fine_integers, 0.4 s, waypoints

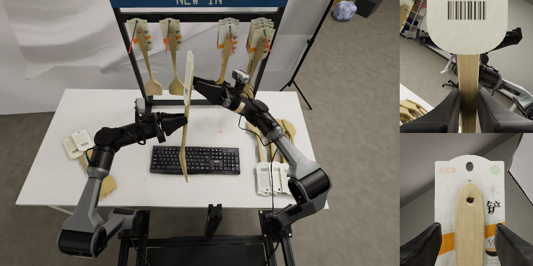R 281 30 568, 8 86 51, 84 22 -50, 50. L 219 75 484, 30 -95 6, -84 -23 49, 17. Camera -146 24 1016, 51 0 -86, 0 -100 0
28145,3027,56784,-9830,-4506,-9393,4952,21913,7472,48417,15015,-5890,10745,1708

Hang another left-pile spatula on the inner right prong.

28380,3875,57478,-9850,-4425,-9577,4944,21913,7472,48417,15015,-5890,10745,0
